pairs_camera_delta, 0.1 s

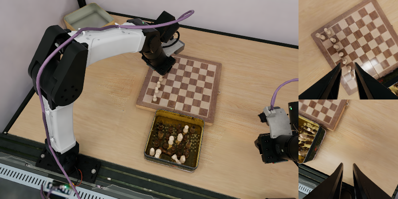R 316 126 618, -7 14 99, 99 -13 9, 20. L 55 -110 797, 29 24 92, 69 62 -38, 27. Camera 725, 0 -52 -85

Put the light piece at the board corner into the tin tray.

R: position x=+0 y=+0 z=+0 grip=-1 | L: position x=-9 y=-68 z=+30 rotation rx=+2.5 ry=-4.4 rz=-11.1 grip=-1
